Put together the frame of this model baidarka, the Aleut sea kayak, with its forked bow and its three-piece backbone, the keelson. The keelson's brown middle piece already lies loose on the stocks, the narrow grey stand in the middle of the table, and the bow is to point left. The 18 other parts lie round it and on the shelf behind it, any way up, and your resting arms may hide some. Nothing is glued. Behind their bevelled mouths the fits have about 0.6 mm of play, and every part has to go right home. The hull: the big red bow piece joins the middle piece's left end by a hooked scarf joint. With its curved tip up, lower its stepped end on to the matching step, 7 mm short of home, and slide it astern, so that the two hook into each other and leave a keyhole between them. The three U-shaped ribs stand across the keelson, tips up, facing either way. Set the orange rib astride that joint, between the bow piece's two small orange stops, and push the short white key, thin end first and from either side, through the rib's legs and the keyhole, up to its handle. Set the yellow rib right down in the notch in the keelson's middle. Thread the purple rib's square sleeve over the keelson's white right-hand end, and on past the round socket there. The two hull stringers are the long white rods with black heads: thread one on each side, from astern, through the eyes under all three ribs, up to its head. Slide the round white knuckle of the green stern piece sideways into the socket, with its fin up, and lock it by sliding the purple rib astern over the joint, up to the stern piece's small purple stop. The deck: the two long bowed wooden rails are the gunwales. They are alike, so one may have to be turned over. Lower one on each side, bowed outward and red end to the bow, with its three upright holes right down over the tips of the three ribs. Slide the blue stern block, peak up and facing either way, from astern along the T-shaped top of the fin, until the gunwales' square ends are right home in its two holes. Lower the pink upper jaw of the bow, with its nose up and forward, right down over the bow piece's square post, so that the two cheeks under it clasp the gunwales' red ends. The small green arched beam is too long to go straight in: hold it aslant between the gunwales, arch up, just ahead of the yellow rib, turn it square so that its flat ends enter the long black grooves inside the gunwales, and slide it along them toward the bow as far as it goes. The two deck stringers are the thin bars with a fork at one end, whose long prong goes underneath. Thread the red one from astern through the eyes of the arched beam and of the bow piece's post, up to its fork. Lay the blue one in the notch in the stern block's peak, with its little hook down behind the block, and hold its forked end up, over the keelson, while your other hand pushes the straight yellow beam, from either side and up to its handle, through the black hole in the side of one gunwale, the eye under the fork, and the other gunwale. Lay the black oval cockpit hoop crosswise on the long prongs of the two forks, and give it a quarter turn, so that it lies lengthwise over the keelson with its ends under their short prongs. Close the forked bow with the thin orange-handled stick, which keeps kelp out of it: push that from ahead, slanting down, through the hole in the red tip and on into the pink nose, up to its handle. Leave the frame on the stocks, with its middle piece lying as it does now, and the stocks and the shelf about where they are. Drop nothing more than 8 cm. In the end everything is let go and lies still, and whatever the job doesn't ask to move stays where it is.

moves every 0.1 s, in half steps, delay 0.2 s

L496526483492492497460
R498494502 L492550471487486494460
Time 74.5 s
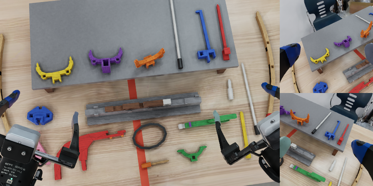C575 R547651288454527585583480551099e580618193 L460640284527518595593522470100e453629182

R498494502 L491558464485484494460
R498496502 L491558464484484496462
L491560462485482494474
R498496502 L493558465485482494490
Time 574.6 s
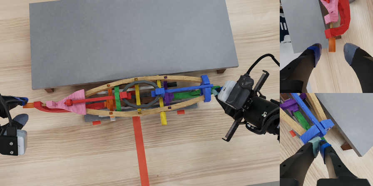C575 R544679301443562554550474583000e589620228 L439671288552567552486567428034e419608216

R518476474478526513500 L515488476483482474500
R518478472480526514500 L519496474484482472500
R519484466480526514500 L519502474486480472500
R519486464480526514500 L520506472484480472500
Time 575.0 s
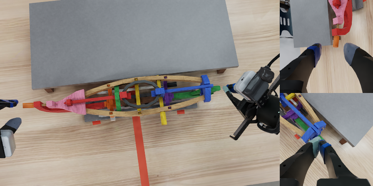C575 R547671298445562556563487576000e594614224 L439664285556563554504563423034e417602212

R511492475487514506500 L522508473483482474500
R506500489 L521508475483482474500
L521508475484480472500
L521510475484480472500
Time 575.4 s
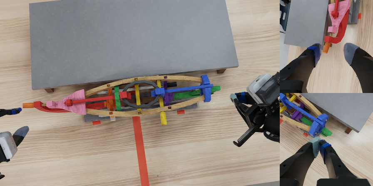C575 R550669293448564556573500568000e597609221 L443664281560557557527552419034e416601210

L521510475484482472500
L523510475484482472500
L523510475484480472500
L524510473482480471500
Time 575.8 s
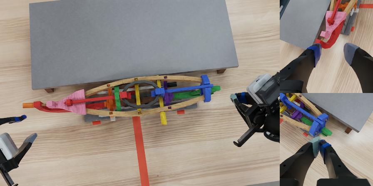C575 R550669293448564556573500568000e597609221 L446665277562550561549537421034e417600208

L521508475483482476500
L517508478486486480500
L516506482490490483500
L510504487493494489500
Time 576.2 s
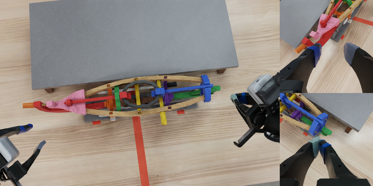C575 R550669293448565556574500568000e597609221 L450666273562545564564518426034e417600207

L511504489495494489500
L514504488494490485500
L514504484490488483500
L516504486492492485500
